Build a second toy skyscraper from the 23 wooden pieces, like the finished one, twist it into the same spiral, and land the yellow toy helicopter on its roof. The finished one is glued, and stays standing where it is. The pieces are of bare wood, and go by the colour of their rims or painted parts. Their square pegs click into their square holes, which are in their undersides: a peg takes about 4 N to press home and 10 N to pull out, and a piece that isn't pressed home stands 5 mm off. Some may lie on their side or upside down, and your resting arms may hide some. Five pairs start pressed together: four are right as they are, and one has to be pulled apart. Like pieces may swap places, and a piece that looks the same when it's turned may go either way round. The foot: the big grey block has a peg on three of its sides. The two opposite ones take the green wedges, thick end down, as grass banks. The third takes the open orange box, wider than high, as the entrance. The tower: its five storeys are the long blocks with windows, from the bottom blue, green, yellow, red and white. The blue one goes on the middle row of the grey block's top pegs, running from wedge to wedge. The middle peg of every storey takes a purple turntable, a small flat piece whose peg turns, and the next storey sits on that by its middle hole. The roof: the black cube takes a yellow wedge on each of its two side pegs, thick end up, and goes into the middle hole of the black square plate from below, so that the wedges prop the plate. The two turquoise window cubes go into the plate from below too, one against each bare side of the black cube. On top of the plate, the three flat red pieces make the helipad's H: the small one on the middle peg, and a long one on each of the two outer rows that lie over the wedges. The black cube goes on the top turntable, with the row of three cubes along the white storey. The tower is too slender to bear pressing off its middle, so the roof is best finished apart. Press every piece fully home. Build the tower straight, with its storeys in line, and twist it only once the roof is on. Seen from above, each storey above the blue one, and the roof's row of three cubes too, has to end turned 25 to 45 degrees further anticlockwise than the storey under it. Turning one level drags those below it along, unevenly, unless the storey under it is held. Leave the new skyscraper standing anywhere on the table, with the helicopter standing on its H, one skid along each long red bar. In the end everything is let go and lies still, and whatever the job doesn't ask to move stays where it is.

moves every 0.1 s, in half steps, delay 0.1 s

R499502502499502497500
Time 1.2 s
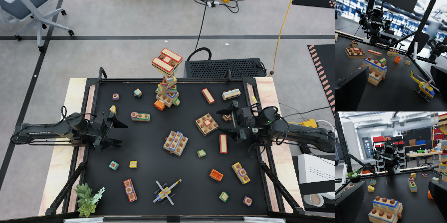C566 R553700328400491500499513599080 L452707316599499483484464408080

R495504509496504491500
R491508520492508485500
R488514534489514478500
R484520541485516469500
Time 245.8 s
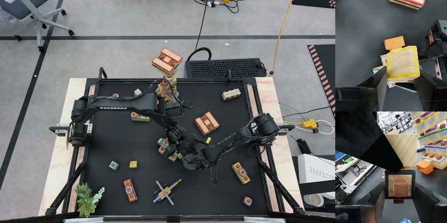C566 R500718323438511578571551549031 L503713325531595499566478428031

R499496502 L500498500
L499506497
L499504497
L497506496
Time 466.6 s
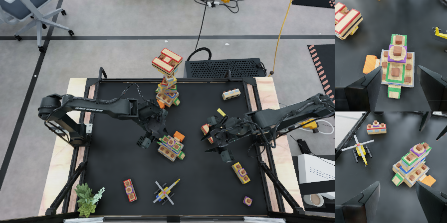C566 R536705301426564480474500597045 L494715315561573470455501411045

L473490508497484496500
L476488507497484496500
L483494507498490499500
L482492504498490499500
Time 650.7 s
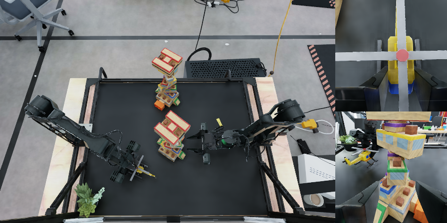C566 R521727309402518500500500600045 L460743286544587479457500410028

hold
hold
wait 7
L502504501
L502510501
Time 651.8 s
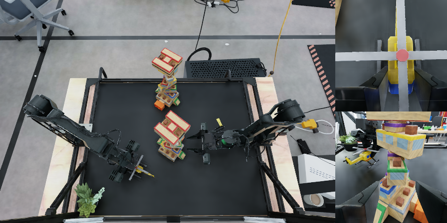C566 R521727309402518500500500600045 L460743286545587479457500410028

L498514499
L498510499
L501508498
L500510500
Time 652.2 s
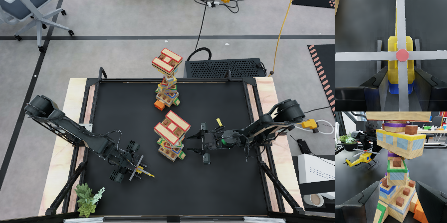C566 R521727309402518500500500600045 L460745286545587478457500410028

L500510500
L500510500
L500512500
L500508500
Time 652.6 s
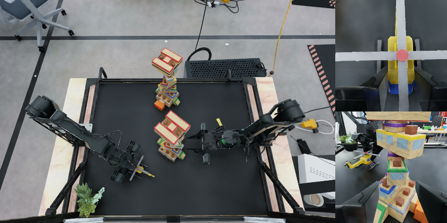C566 R521727309402518500500500600045 L460747286545587479457500410028

L497508501
L500506500
L500508500
L497508501
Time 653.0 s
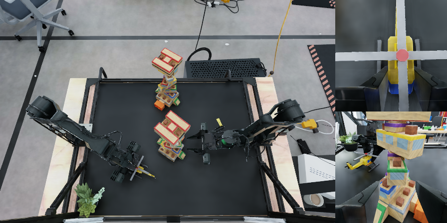C566 R521727309402518500500500600045 L460748286545586478457500410028

L496508503
L496506503
L497506501
L497506501
L496506503
L496504503
L496506503
L496506503
L496506503
L497506501
L495508502
L496506503
L496506503
L497504501
L500498500500500500490
hold
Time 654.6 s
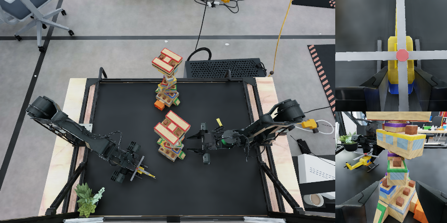C566 R521727309402518500500500600045 L460748286546586478457499410028

hold
L498502504
hold
L500502500500500500516
L500500500500500500516
L500502500500500500514
hold
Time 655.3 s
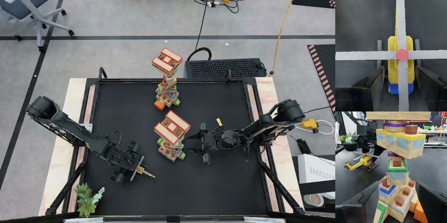C566 R521727309402518500500500600045 L460748286546586478457499410042

hold
hold
hold
L494490503
L490478506
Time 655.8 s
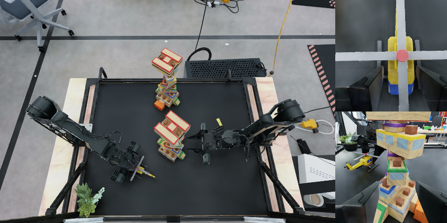C566 R521727309402518500500500600045 L460747286546586478457499410043

L488482505
L488482505
L488478505
L485474506
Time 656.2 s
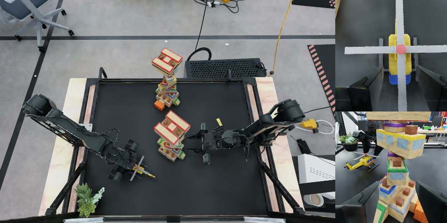C566 R521727309402518500500500600045 L458743287546586478457499410043

L487474507
L486474508
L487478507
L495486502495500488500
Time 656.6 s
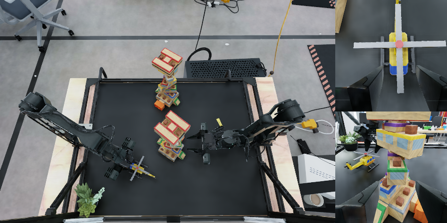C566 R521727309402518500500500600045 L455738288546586478457499410043

L500496500488500475500
L501500498485500469500
L503500499484498466500
L503498499484498466500
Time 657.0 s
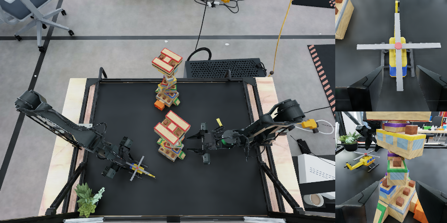C566 R521727309402518500500500600045 L455738288561573471457500410043

L503498499485500469500
L502498501485500469500
L503498499486500467500
L501500498491500479500
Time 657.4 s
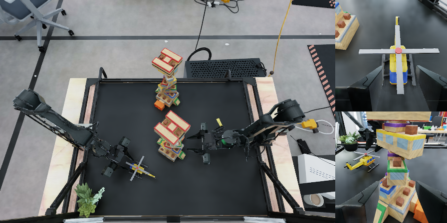C566 R521727309402518500500500600045 L456737288577552463457500410043

L501498498497500494500
hold
hold
hold
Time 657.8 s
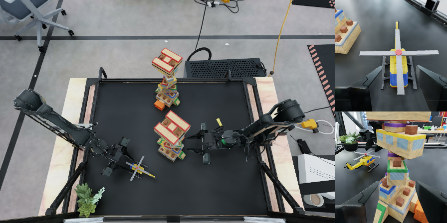C566 R521727309402518500500500600045 L456738288578552464458500409043

hold
L506508497
L513518493
L514524492
L514524492
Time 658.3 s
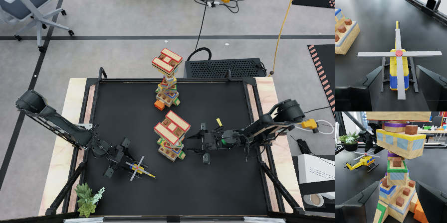C566 R521727309402518500500500600045 L458740287578551464458500409043

L507520495
L508520498
L511524497
L512528495
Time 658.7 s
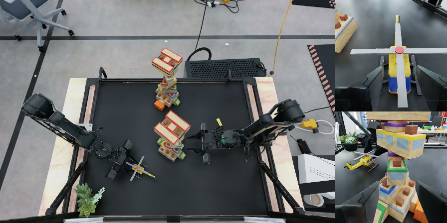C566 R521727309402518500500500600045 L460745286578552464458500409043

L509520496
L506514497
L505516498
L505512496
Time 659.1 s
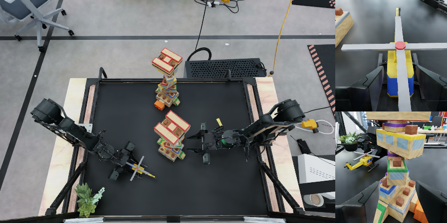C566 R521727309402518500500500600045 L462748285578552464458500409043

L504508497
L503504499500500500460
L500502500502500501460
L499502502502500501470
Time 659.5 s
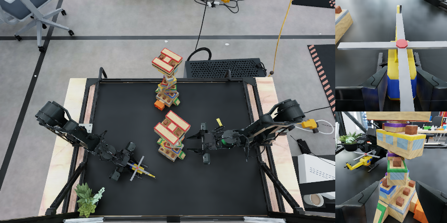C566 R521727309402518500500500600045 L462749285578551464458500409028

L500500500500500500473
L498502499500500500473
L498502499500500500473
L499490502
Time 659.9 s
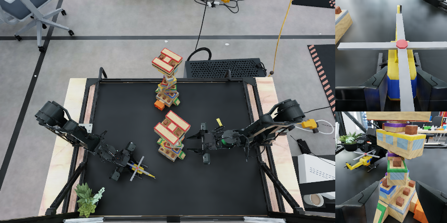C566 R521727309402518500500500600045 L462749285578551463458500409028

R502504501 L499478502
L498482499
L503478499
L502474501
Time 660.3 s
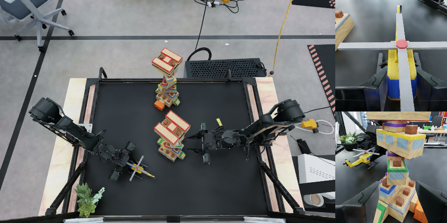C566 R521727309402518500500500600045 L462745285578552464458500409028

L503468499
L500470500
L501468498
L502478501
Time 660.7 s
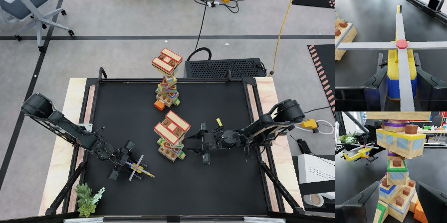C566 R521727309402518500500500600045 L462739285577552464458500409028

L500492500
hold
hold
hold
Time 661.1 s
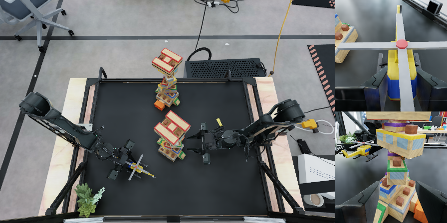C566 R521727309402518500500500600045 L462738285577552464458500409028

hold
L500488500
L501474498
L502470501
L500474500
L500474500
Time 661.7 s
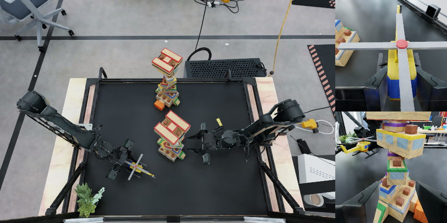C566 R521727309402518500500500600045 L463733285577552464458500409028

L500474500
L500468500
L500468500
L501478498
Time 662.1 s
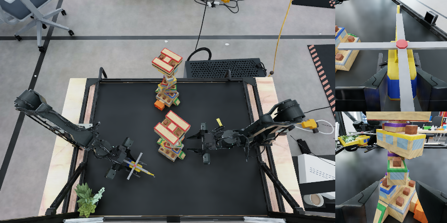C566 R521727309402518500500500600045 L462728285577552464458500409028

L500480500
L500476500
L500470500
L501468498
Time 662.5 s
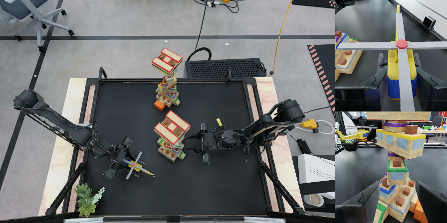C566 R521727309402518500500500600045 L463723284577552464458500409028

L500478500
L500492500
hold
hold
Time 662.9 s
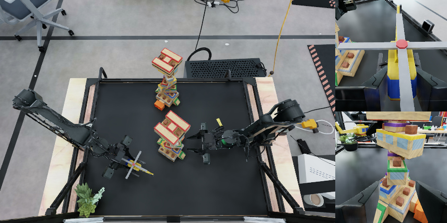C566 R521727309402518500500500600045 L463720284577552464458500409028

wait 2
L503496499
L508486498500504500490
L520470497
L530454496502506501490
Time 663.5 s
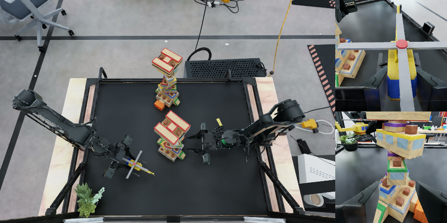C566 R521727309402518500500500600045 L465717284577552462456500410028

L535440494504508502490
L541428500504510502490
L544418503502512501490
L545408509502512501490
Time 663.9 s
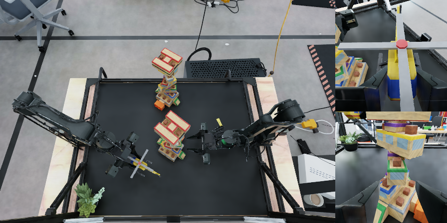C566 R521727309402518500500500600045 L473704284574553459451500413028

L542404511500512500490
L537406516500512500490
L533404523500512500490
L525406525500512500490
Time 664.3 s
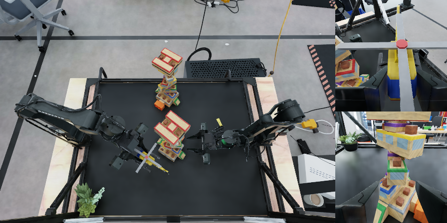C566 R521727309402518500500500600045 L481684287570553453444500417028

L521408525499510497490
L515418526497510496490
L509428525499510497490
L504438523498508499490
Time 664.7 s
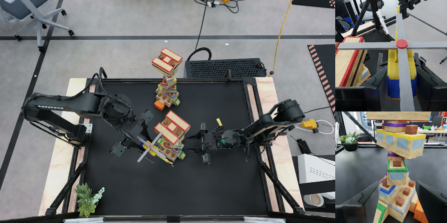C566 R521727309402518500500500600045 L485667293568551447439500421028

L502450517498506499490
L501466514499504497490
L501480510
L501492503
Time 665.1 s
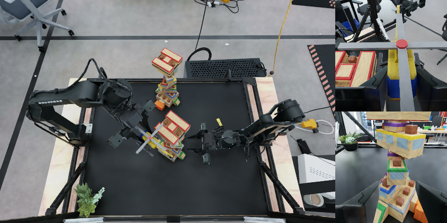C566 R521727309402518500500500600045 L485660296567550445436500423028

hold
hold
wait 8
L512496507
L541494529
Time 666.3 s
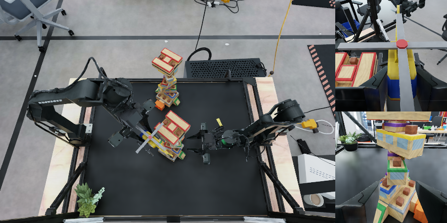C566 R521727309402518500500500600045 L486659296567550445436500423028

L572496553
L584496571
L579502573
L554504552
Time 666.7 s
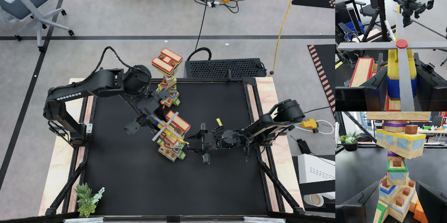C566 R521727309402518500500500600045 L501659309567550445437499423028

L522504523
L504500505
L500500500
hold
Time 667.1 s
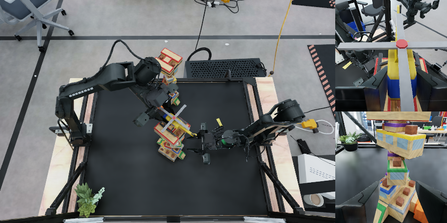C566 R521727309402518500500500600045 L504659312567550445436499423028

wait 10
L498504499
L498508499
L497512501500502500490
L498508499
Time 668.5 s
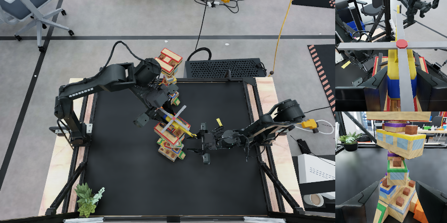C566 R521727309402518500500500600045 L504661311566550444436499423028

L498508499
L497508501
L497510501
L497506501
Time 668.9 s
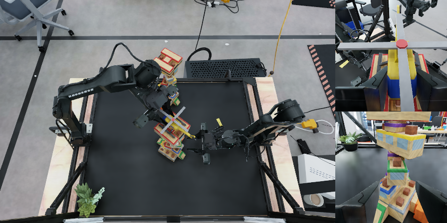C566 R521727309402518500500500600045 L503663311566550444435499424028

L500504500
L500506500
L500508500
L500506500
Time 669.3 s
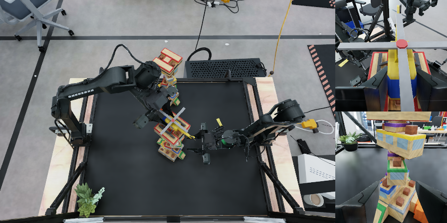C566 R521727309402518500500500600045 L503665311566550444435499424028

L500506500
L499504502
L499504502
hold
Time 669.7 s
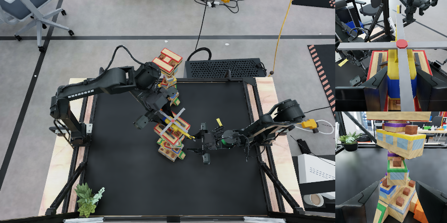C566 R521727309402518500500500600045 L503665311566550444435500424028

hold
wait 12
L501500498500500500516
L501502498500502500516
L500500500500500500514
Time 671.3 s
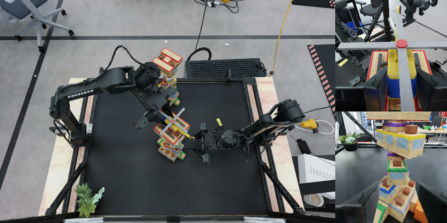C566 R521727309402518500500500600045 L503666311566550443435499424040

hold
L500494500
hold
L501496503
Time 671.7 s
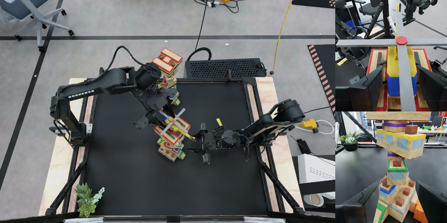C566 R521727309402518500500500600045 L503666311566550444435499424043

L492492510
L485484515
L485484515
L483484514
L482484515
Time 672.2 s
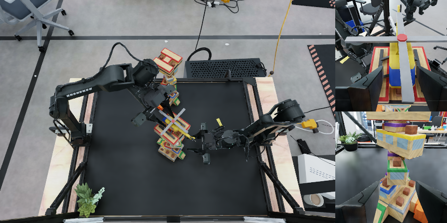C566 R521727309402518500500500600045 L500664314566550444435499424043

L481480517
L485486515
L484486512
L485486508
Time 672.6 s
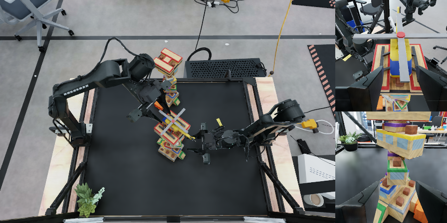C566 R521727309402518500500500600045 L497661317566550444435499424043

L489486508
L491486509
L491490509
L492492507
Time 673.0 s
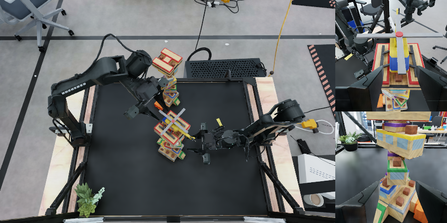C566 R521727309402518500500500600045 L495660318566550443435498424043

L491488509
L492488507
L492490507
L493492505
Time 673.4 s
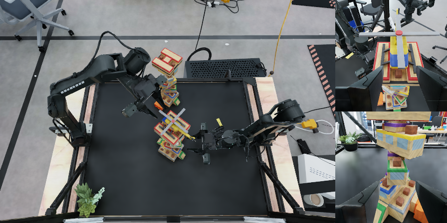C566 R521727309402518500500500600045 L494659320566550443435499424043

L492490507
L493488508
L493492508
L494494506
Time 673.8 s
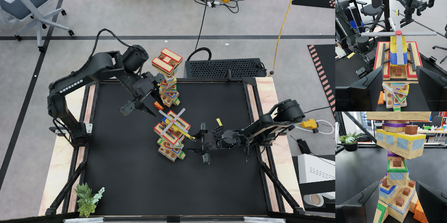C566 R521727309402518500500500600045 L492658321566550444436499424043

L493492505
L492490507
L494492506
L496494503
